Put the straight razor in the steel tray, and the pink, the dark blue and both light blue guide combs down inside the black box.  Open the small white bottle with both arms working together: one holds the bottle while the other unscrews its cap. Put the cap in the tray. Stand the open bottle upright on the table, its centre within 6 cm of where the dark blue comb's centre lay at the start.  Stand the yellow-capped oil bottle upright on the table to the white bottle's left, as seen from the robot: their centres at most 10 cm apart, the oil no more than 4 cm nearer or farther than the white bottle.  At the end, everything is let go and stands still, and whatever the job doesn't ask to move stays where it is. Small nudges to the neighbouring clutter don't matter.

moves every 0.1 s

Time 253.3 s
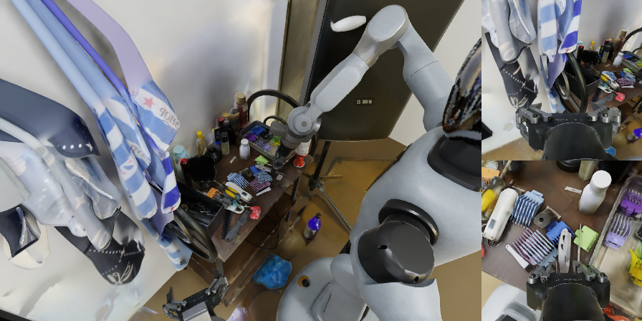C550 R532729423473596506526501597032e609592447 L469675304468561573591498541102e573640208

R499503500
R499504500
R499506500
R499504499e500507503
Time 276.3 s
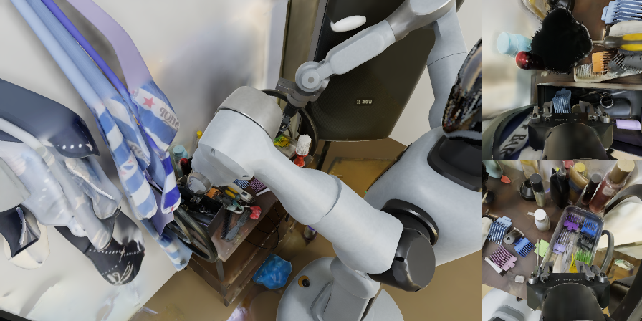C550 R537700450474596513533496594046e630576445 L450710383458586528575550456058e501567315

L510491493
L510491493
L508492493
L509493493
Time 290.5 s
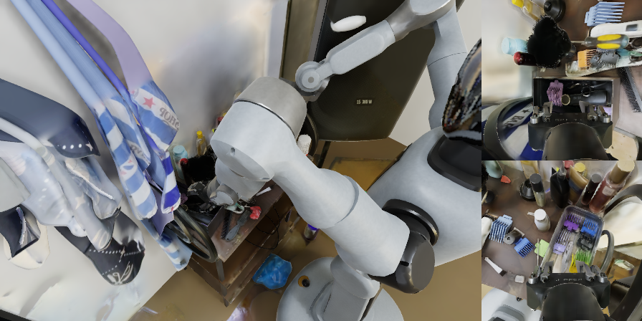C550 R537700450474596513533496594046e630575445 L461703373450581531570559459058e506559308

L510490494498500497500
L511491494498500496500
L510491494498500496500
L506494496
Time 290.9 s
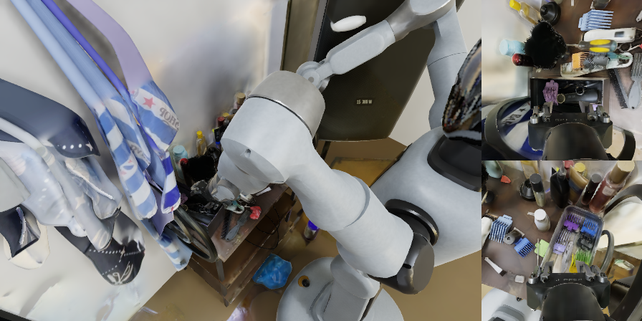C550 R537700450474596513533496594046e630575445 L465699371455584529573554457058e510555304

L505492496498500497500
L507490495496500494500e514488497
L504485498497500495500e515488496
L503485499497500495500
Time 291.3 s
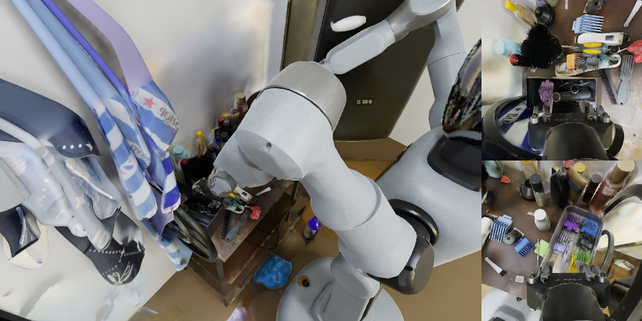C550 R537700450474596513533496594046e630575445 L468696369462589524577545455058e514551303

L503488498497500495500
L498492500
L497497500
hold
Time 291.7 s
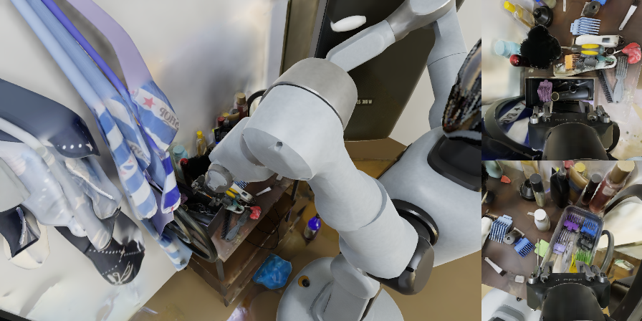C550 R537700450474596513533496594046e630575445 L469694369465591523578542454058e516550302

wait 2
L502501505500501500500e498502502
L509507520500506497500e492507508
L520515539499512493500e483515517
L530520555499516491500e476524524
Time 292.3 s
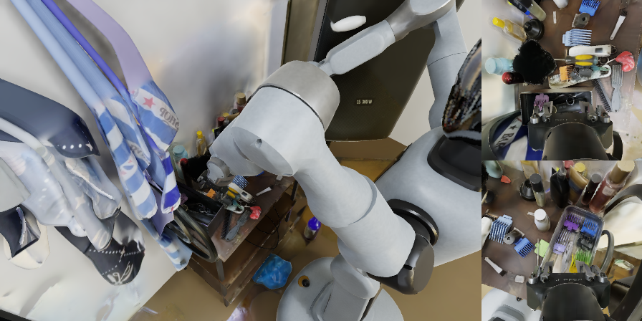C550 R537700450474596513533496594046e630575445 L475698379474593524574536443058e511555307

L539523566499519489500e471532529
L548524570499521486500e468541532
L550523569499521485500e468548532
L549521564499519485500e470554530
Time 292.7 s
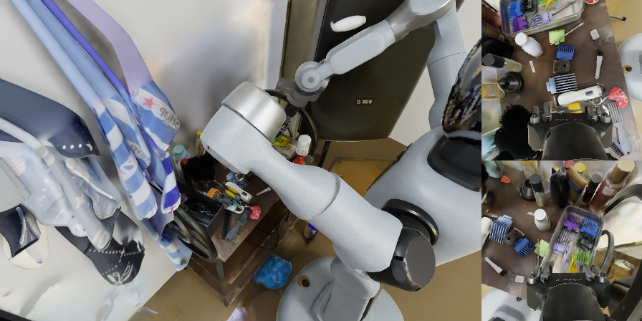C550 R537700450474596513533496594046e630575445 L497708404501597524558519421058e499572319

L546518557499516486500e473558527
L538515548500512486500e477559522
L529513537499509487500e481558517
L518512526499506489500e486554512
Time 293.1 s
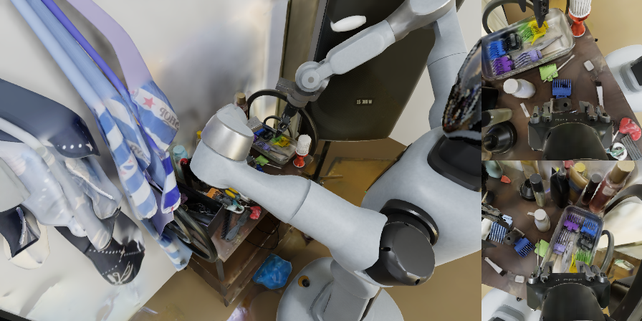C550 R537700450474596513533496594046e630575445 L513715420523595518545506411058e491595329

L512510519499503490500e490545508
L505509511499501492500e494535505
L501505507500500495500e497521502
L499501503e499509500
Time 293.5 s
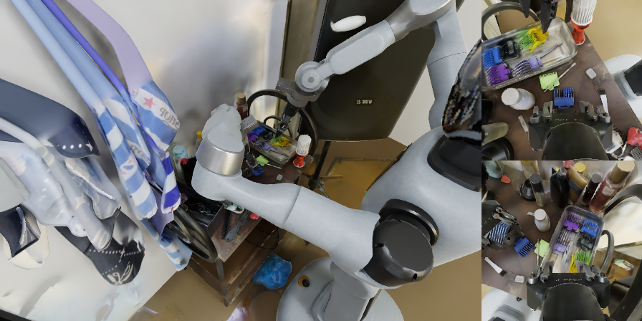C550 R537700450474596513533496594046e630575445 L515718424533593516543501410058e488607331

hold
hold
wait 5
L501506501
L503512502
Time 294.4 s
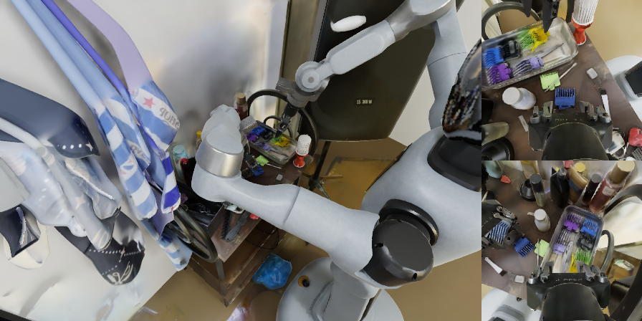C550 R537700450474596513533496594046e630575445 L515720424533593517543501410058e488608331

L504515503
L505514504
L503509503
L503509502
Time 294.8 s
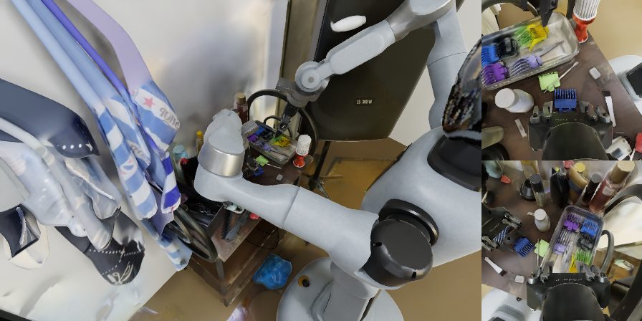C550 R537700450474596513533496594046e630575445 L517724425533593517543501410058e489611333

L504512503
L506515502
L504510502
L502505501
